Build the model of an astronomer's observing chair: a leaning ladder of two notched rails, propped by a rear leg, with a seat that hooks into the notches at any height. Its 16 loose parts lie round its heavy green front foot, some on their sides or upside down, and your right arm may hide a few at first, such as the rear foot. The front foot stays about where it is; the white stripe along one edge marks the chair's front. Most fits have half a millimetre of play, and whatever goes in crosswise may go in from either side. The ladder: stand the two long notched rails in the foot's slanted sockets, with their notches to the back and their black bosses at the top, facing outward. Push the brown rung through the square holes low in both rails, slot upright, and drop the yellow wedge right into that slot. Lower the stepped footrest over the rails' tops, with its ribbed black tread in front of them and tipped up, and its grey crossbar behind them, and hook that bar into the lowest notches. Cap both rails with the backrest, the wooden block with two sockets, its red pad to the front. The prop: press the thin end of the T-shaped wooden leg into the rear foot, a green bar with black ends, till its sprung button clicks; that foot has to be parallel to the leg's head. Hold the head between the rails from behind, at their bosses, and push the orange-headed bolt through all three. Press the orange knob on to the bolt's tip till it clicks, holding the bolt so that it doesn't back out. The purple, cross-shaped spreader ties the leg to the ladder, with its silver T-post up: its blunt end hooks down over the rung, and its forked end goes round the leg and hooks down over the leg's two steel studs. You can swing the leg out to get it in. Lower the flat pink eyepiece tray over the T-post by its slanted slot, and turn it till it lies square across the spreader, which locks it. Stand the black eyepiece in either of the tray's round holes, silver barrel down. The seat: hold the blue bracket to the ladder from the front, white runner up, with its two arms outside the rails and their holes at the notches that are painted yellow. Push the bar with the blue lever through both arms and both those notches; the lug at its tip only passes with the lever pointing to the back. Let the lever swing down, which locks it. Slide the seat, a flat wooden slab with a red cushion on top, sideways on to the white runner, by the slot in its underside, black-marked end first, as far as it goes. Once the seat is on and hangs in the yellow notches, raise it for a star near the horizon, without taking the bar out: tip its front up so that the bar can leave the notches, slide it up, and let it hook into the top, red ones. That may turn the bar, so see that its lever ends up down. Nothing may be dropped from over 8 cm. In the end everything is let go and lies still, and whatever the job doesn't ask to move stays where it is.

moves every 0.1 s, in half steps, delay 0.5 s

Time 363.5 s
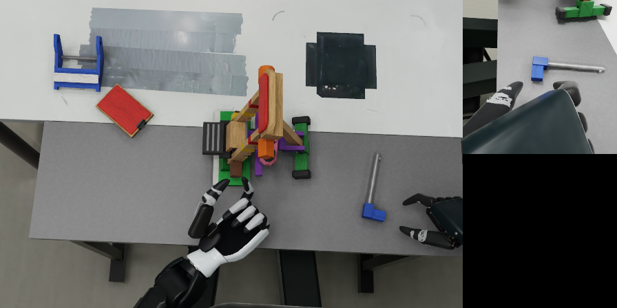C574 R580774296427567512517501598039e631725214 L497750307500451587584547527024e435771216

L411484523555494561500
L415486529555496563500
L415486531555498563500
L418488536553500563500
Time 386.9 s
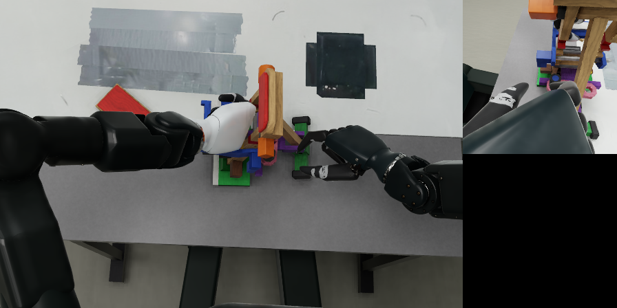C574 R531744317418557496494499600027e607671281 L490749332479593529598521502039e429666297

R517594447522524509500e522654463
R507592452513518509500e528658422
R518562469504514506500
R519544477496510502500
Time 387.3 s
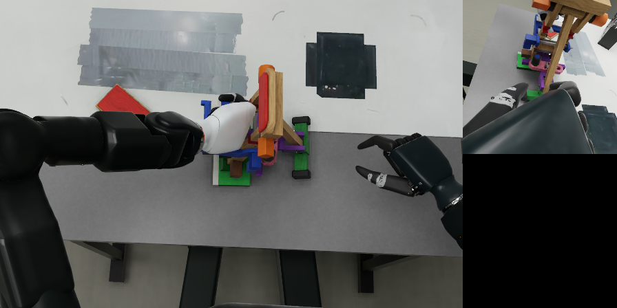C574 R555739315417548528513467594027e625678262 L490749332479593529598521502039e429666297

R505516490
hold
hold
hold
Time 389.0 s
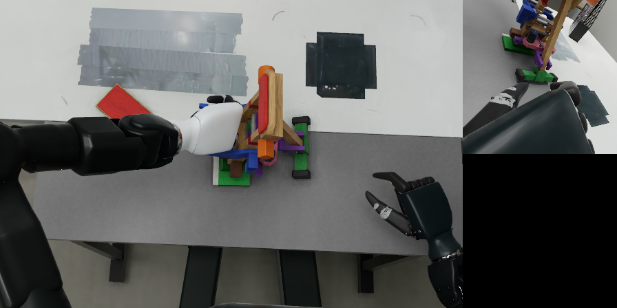C574 R561754307421536550531452582027e630705252 L489752332496596527600504501039e420673296

L500500500500500500519
L500500500500500500514
L500500502500500500505
hold
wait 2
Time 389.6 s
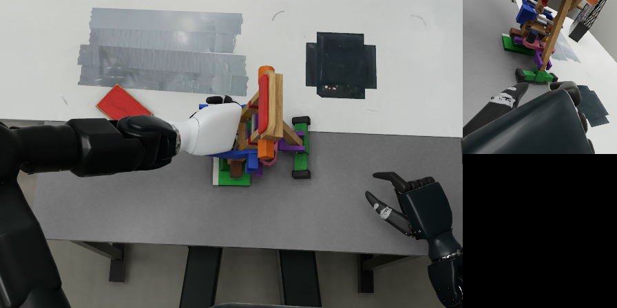C574 R561754307421536550531452582027e630705252 L489753332497596527600503501041e419673296

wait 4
L495464490502498500533
L491428480502494498533
L462432498512466491517
L433454522523440489505
L402508531514428495500e445558485
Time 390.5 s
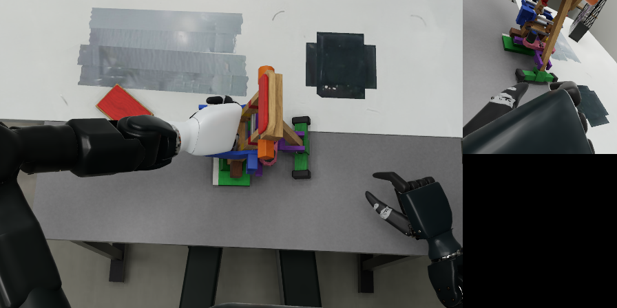C574 R561754307421536550531452582027e630705252 L489753332497596527600503501045e419673296

L392544538504428500500e449596491
L390570546496434500500
L390582548492446502500
L393588554494460504500
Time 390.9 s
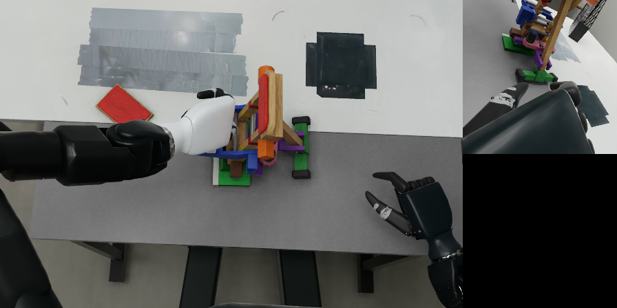C574 R561754307421536550531452582028e630705252 L484742333496594534598498517074e414670293

L395592556494468504500e473584481
L410592549494478504500e477588479
L424596536494484500500
L445590523496490500500
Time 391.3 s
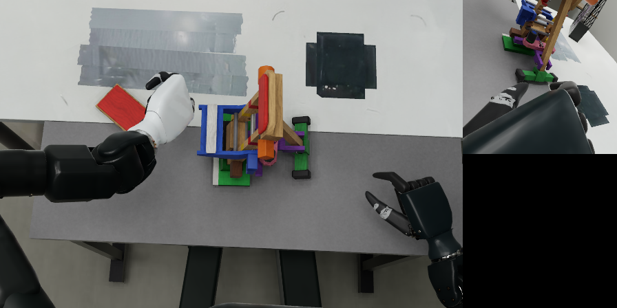C574 R561754307421536550531452582028e630705252 L464748341480592533581496559075e406683291

L463580516496496502500
L484550505e499548490
L496522496e497532490
L498510494
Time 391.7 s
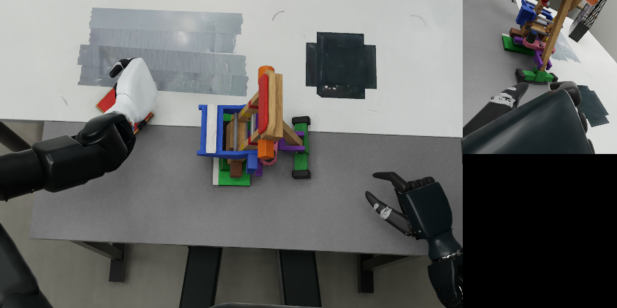C574 R561754307421536550531452582028e630705252 L446764353473592527568499573075e402697288

L500506496
L500500500
hold
hold
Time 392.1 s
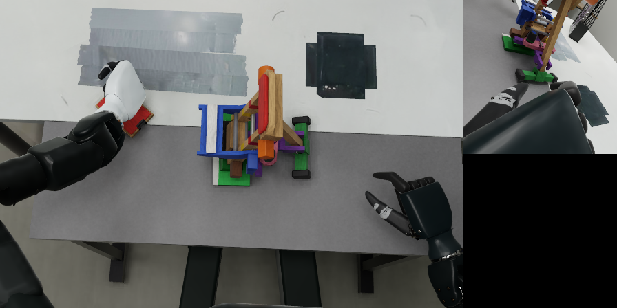C574 R561754307421536550531452582028e630705252 L439775356471592525566500575075e402706286

hold
L496512502
L492520504
L492526502
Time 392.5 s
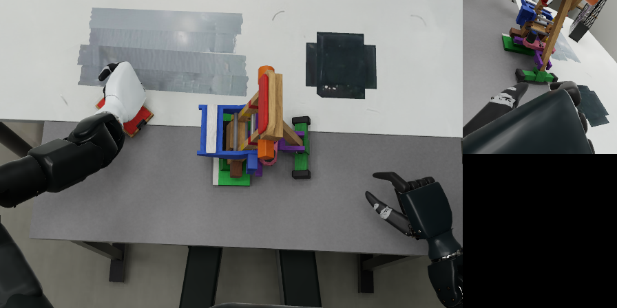C574 R561754307421536550531452582028e630705252 L439776356471593525566500575075e402707286

L496522500e497532488
L498518500e497534486
L496520498
L494522498
L498514500
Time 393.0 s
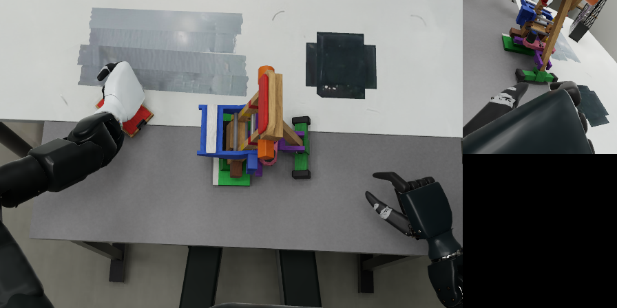C574 R561754307421536550531452582028e630705252 L438778357471593524565500576075e402709286

L500510502
L500510502e499522490
L500506502e499520490
L500508496
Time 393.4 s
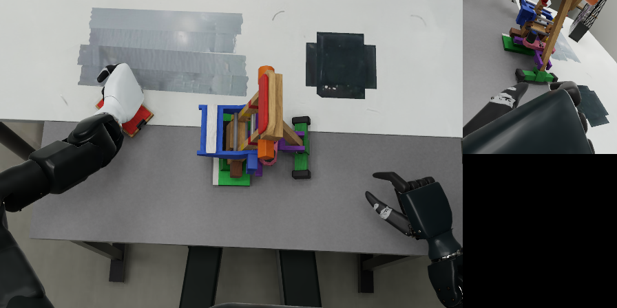C574 R561754307421536550531452582028e630705252 L437781357471592524566501576075e402713284

L500506496
L500504498
L500504498
L500504498
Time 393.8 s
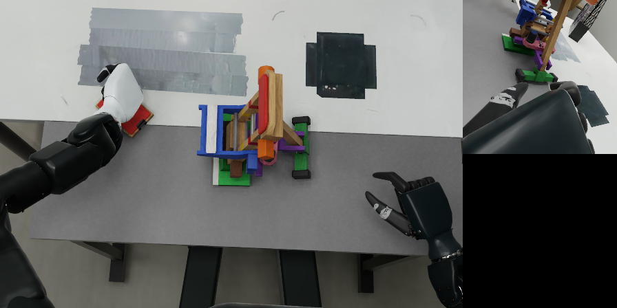C574 R561754307421536550531452582028e630705252 L437782358471592525566501575075e402715283

L500504498
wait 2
L500502498500500500460
L500502498500500500460
L498502498500500500460
L498500498500500500460
L498500498500500500460
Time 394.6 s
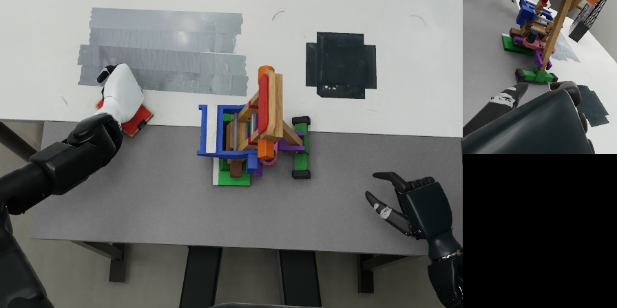C574 R561754307421536550531452582028e630705252 L437782358471593525566500575075e402717283

hold
hold
hold
hold
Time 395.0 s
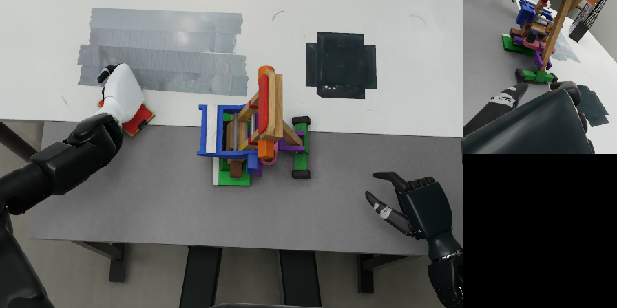C574 R561754307421536550531452582028e630705252 L437782358472593525566500575064e402717283

L500488500
L500474500
L500452502
L500434508
L503446514
L503464516e496496498
L503482510e500504498
L504490506
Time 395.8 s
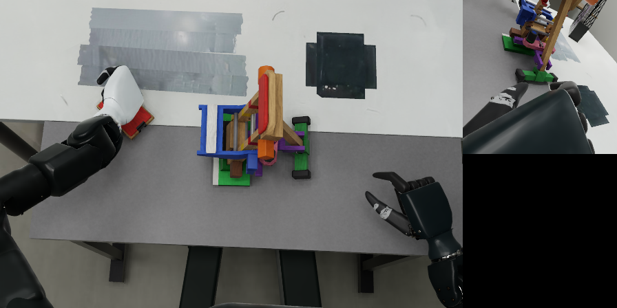C574 R561754307421536550531452582028e630705252 L437782356471593523566502575064e401716283

L504492504
L504488506
L502490506
L502494504
